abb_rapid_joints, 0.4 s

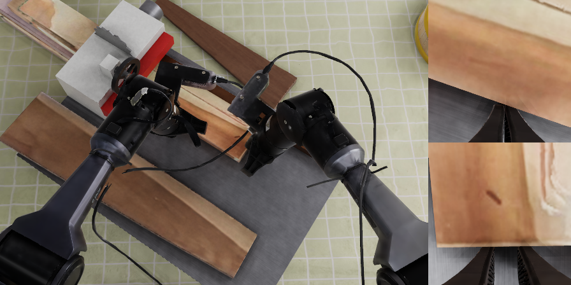R joints 26 115 -96 7 63 -29, 390 -66 111, 13 22 -97, 81 -58 -2, 14. L joints -29 118 -105 3 66 -14, 433 90 116, 24 -7 -97, -25 -97 1, 0. Camera 88 11 934, 36 0 -93, 0 -100 0
T_ROB_R: MoveAbsJ [26.3,115.3,-96.4,7.5,63.5,-29.3], vmax, fine, tool0;
T_ROB_R: g_MoveTo 14.2;
T_ROB_L: MoveAbsJ [-28.5,118.4,-105.0,3.3,65.6,-14.0], vmax, fine, tool0;
T_ROB_L: g_MoveTo 0.0;

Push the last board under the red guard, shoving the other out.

T_ROB_R: MoveAbsJ [28.7,121.6,-103.7,12.9,52.5,-29.4], vmax, fine, tool0;
T_ROB_L: MoveAbsJ [-28.4,107.5,-93.9,4.3,58.5,-12.6], vmax, fine, tool0;
